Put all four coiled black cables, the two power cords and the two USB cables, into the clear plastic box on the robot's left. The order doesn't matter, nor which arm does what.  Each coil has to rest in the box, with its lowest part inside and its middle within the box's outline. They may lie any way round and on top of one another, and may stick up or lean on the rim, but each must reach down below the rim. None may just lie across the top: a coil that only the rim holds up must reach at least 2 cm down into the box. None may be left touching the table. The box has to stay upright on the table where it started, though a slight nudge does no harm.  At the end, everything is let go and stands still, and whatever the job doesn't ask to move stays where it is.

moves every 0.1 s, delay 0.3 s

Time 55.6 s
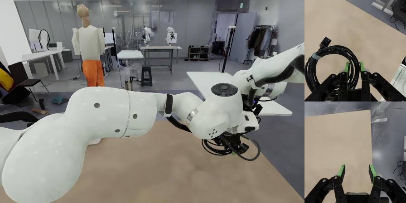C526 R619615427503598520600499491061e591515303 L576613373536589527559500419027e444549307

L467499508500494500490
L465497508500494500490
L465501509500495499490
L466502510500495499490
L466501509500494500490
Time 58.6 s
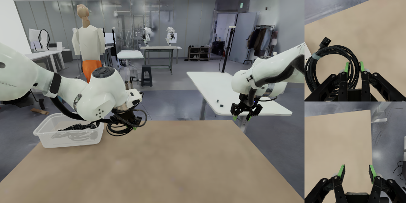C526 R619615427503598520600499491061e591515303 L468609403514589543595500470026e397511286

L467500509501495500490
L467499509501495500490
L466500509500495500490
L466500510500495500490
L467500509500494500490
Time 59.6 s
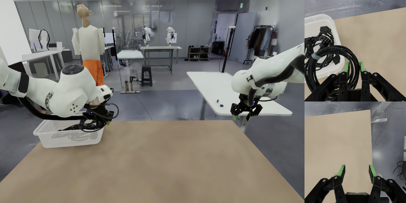C526 R619615427503598520600499491061e591515303 L433609413504589545600500490026e391509284

L467499510501495500490
L466500510500495500490
L467500510500494500490
L468500511500494500490
L467500511500495500490
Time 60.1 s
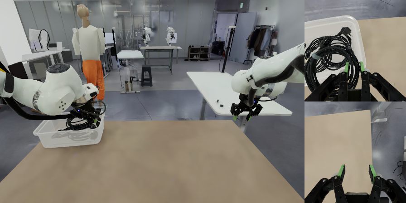C526 R619615427503598520600499491061e591515303 L415609418500589545600500500026e388509284

L467500511500495500490
L466500511500494500490
L467500511500494501490
L467501510500496498490
L468501510501498495490
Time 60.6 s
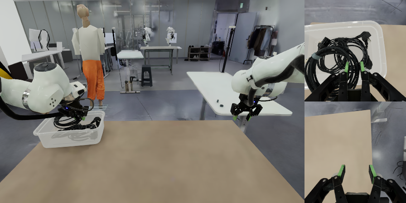C526 R619615427503598520600499491061e591515303 L397609423495589545599500511026e387510286

L470501510501498494490
L481501508501499497490
L492501506501503492490
L495502504503506486490
L494508502503507485490
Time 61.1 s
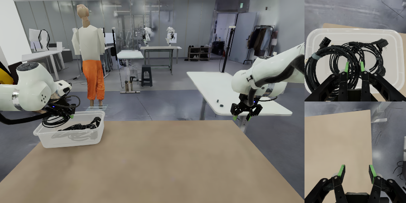C526 R619615427503598520600499491061e591515303 L382610427498589545598494517026e385511290

L499512502502506489490
L504511503502504492490
L501508503502503493490
L500506501501503495490
L500505501
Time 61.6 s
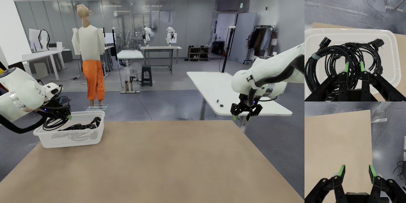C526 R619615427503598520600499491061e591515303 L380614428520585548596473507026e385512292

L500506502
L501508501
L500508501
L499504501
hold
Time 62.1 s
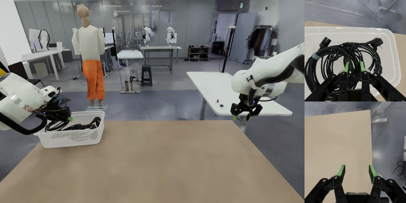C526 R619615427503598520600499491061e591515303 L381617428525584548595469504026e385512295

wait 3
L500503500
L500506500
L500508501
L500507501
L500506501
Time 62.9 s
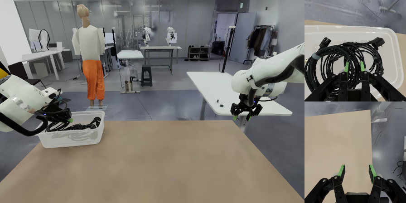C526 R619615427503598520600499491061e591515303 L381619428525584548595469504026e385513296

L499506501
L499507500
L500507500
L500507501
L500507501
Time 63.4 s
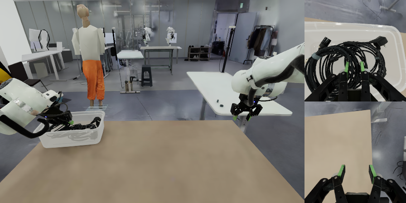C526 R619615427503598520600499491061e591515303 L380622428525584548595469504026e385514298

L500508501
L501507501
L501507500
L500500500
L500500500
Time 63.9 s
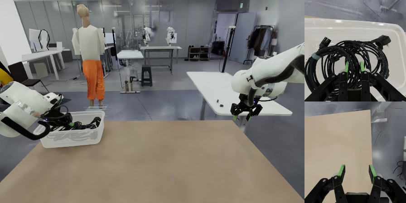C526 R619615427503598520600499491061e591515303 L380625428525584548595469504026e386514300

hold
hold
L500501499500500500524
L500501499500500500524
L500500500500500500524
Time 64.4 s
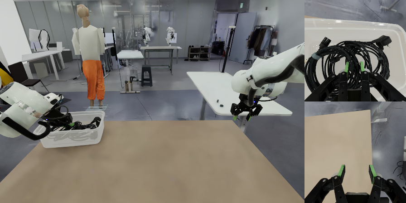C526 R619615427503598520600499491061e591515303 L380625429525584548595469504026e386515300

L500500500500500500517
L500500500500500500509
hold
hold
hold
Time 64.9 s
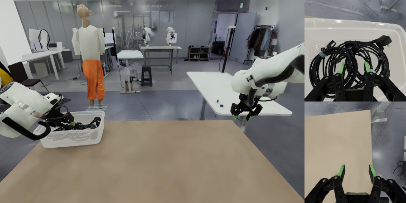C526 R619615427503598520600499491061e591515303 L380625428525584548595469504050e386515300

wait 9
L500497500
L499493500
L495470499
L491449498500499501500
L493437497498496507516
L497442497496493514516
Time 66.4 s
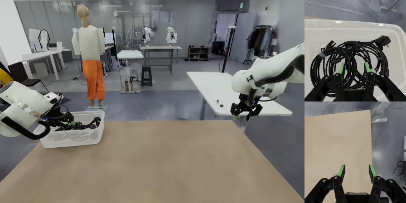C526 R619615427503598520600499491061e591515303 L379622429525584549595469504050e385513297

L501470500497495510514
L498491500499498503505
L495505500
L499501502
L501498502
